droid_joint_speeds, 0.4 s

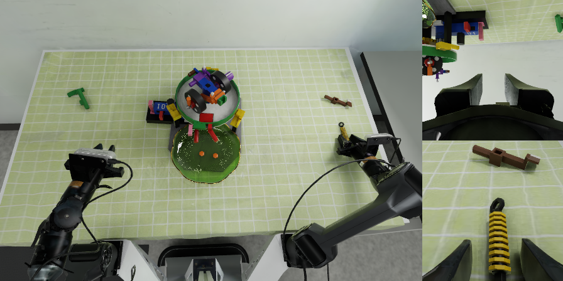R joints -57 129 -58 -75 -54 28, 373 -559 16, 88 6 -47, 5 -100 -4, 41. L joints 1 42 -23 -51 12 54, 266 259 219, 89 -15 -42, 17 99 1, 27. Camera -3 1 868, 41 -4 -91, -4 -100 3

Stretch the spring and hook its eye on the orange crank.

[0.00, 0.00, -0.01, -0.02, 0.00, 0.01, 1.00, 0.00, 0.00, 0.00, 0.00, 0.00, 0.00, 0.72]
